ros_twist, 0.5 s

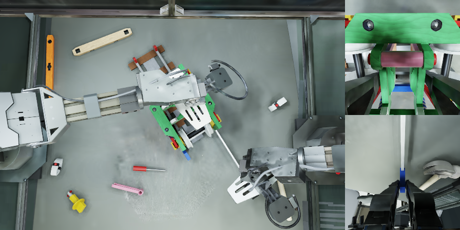R -115 -240 54, -42 -27 -87, 53 -85 0, 9. L 112 -32 102, 0 0 -100, -85 -53 0, 53. Camera -4 0 845, 13 -1 -99, 1 -100 1

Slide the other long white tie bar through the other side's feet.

right_twist: {linear: {x: 0.018, y: 0.011, z: -0.001}, angular: {x: 0.00, y: 0.00, z: 0.00}}
right_gripper: {position: 0.006}
left_twist: {linear: {x: 0.000, y: 0.000, z: 0.000}, angular: {x: 0.00, y: 0.00, z: 0.00}}
left_gripper: {position: 0.046}
